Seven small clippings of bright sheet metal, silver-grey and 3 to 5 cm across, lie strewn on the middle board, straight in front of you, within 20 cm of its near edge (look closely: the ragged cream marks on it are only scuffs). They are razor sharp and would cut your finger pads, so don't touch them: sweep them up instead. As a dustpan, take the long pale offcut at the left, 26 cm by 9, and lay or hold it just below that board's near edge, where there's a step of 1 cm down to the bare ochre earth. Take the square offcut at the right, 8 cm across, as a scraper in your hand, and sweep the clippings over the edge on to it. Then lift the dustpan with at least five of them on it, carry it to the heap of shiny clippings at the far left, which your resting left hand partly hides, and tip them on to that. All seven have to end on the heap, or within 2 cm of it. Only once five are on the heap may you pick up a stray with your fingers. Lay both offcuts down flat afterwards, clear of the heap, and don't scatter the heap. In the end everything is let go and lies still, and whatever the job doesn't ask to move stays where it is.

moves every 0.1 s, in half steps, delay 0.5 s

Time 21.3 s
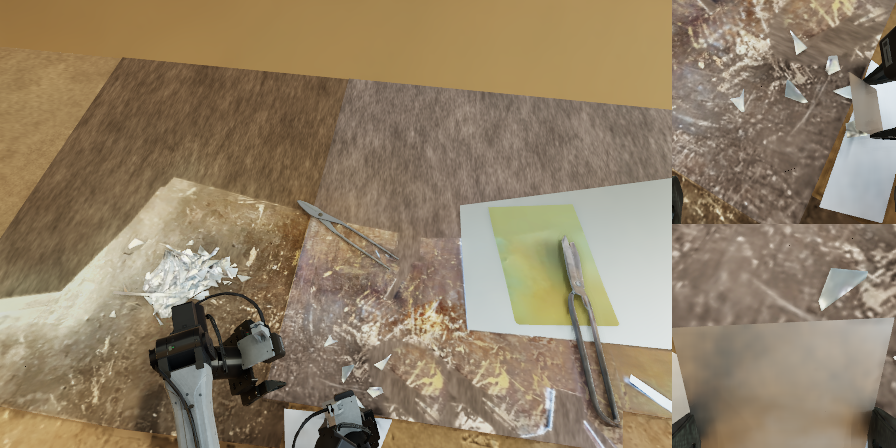C556 R500762296479573565594498533073 L467718314566571523533499406094

hold
hold
R496500545502502499490
R491500589502504499490
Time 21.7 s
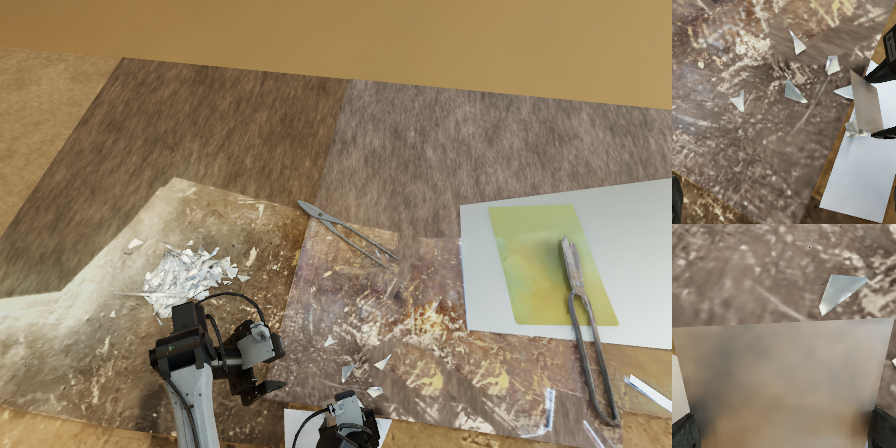C556 R500761296477572566594500533073 L467718314566571522533499406094

R485504618497504497490
R480510619495498497490
R476510620495494497490
R473512620496492498490
R472510621494492500490
R473512623494494500490
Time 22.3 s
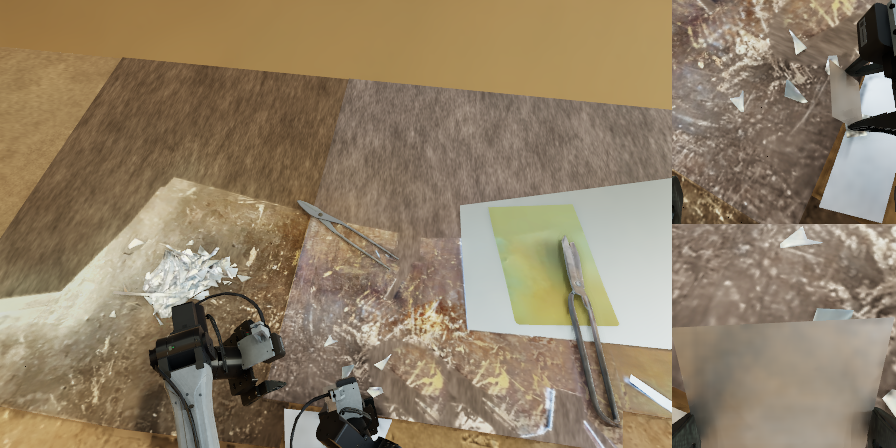C556 R500760309481570569596499527073 L467718314566571522533499406094

R473510625496496501490
R474510624
R476512626497498503490
R477516624
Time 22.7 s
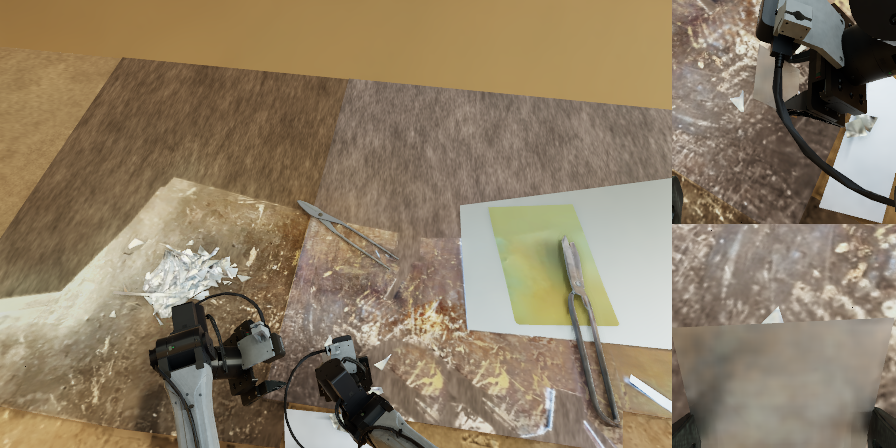C556 R498760331484571569597498524073 L467718314566571522533499406094

R485538575496496501490
R492558528494496502490
R495562494493496501490
R497564481493496501490
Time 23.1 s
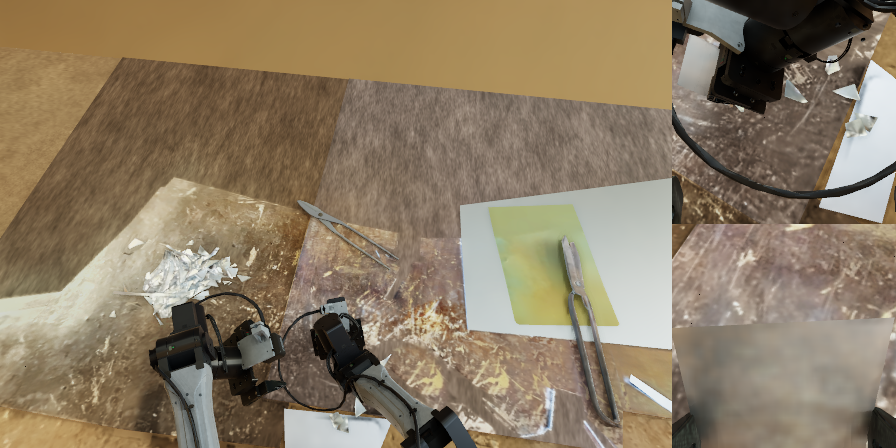C556 R495760350485571569597498523073 L467718314566571522533499406094

R502570472490496498490
R504576468487496498490
R508564459489496499490
R510552450490498498490
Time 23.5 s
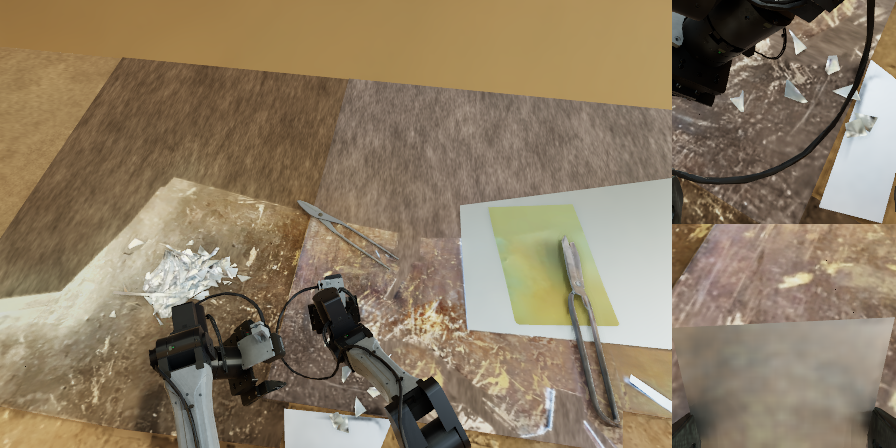C556 R493762364485569571598499522073 L467718314566571522533499406094

R510540441492498499490
R505520441
R507520437494496500490
R507520437493498501490
